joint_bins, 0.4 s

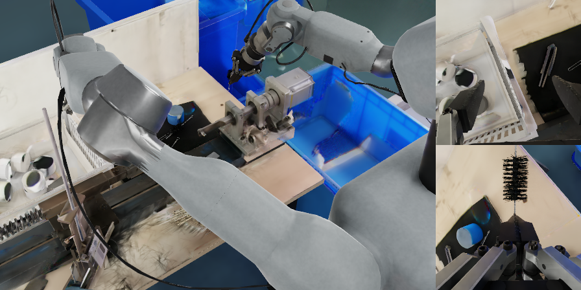R joints 7 60 -30 57 147 -21 63, 747 -183 99, 41 24 -88, -61 -64 -46, 2. L joints -59 -66 121 -61 -130 38 7, 750 248 214, 47 -11 -88, -32 -95 -5, 74. Camera -205 541 1077, 56 -40 -72, -58 -81 0

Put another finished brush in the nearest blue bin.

126 117 128 113 126 106 115 0 128 128 128 128 128 128 128 191
